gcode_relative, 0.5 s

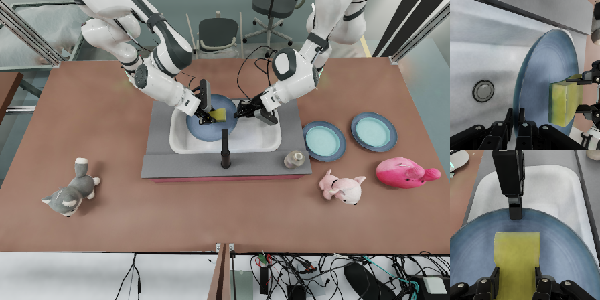R 410 -38 246, -10 56 -82, 100 7 -7, 44. L 395 67 224, 2 -72 -69, 3 -69 72, 11. Camera 826 24 937, -34 -2 -94, 0 100 -2

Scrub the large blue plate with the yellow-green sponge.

T1 G91 G1 X-0.3 Y0.4 Z-0.3 A0.0 B0.0 C0.0 S4.7
T2 G91 G1 X0.3 Y0.0 Z-0.5 A0.0 B0.0 C0.0 S0.0
